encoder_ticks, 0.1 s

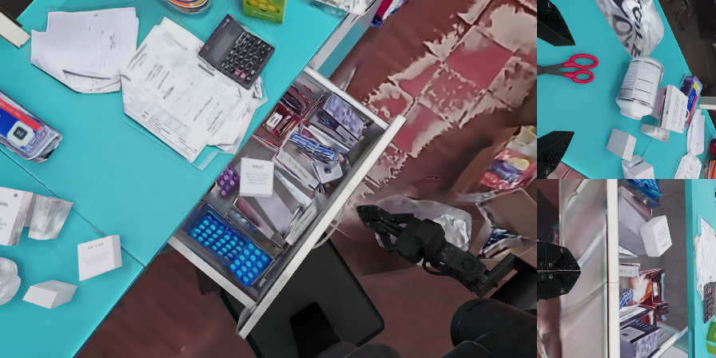R joints 79 -23 -17 -133 -15 -3 13, 165 -279 -63, 74 27 -62, 35 -94 0, 0. L joints -42 131 -84 -109 80 -12 -37, 292 564 137, 65 -29 -71, -43 -90 -2, 103. Camera 264 -71 753, 11 -8 -99, -54 -84 1
2948,1790,1855,530,1877,2018,2194,0,1570,3537,1095,810,2955,1912,1628,103

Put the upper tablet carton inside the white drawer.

2948,1790,1855,530,1877,2018,2194,0,1594,3578,1159,650,2972,1977,1735,103
